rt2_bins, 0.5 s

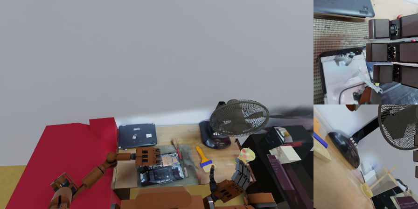R 322 -430 129, 93 0 -36, 2 100 5, 114, tips -129 -30 147, -226 -162 111, -204 -195 108, -177 -221 95. L 402 54 63, 22 19 -96, 72 -70 3, 10, tips -136 68 121, -117 89 117, -82 103 112, -60 128 102. Camera -61 17 1226, 67 -3 -74, -6 -100 -1

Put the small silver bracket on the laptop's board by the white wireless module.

0 128 128 128 128 128 128 0 128 128 128 128 128 128 128 128 128 128 128 128 138 111 127 130 138 148 236 128 128 128 128 128 128 128 128 128 128 128 128
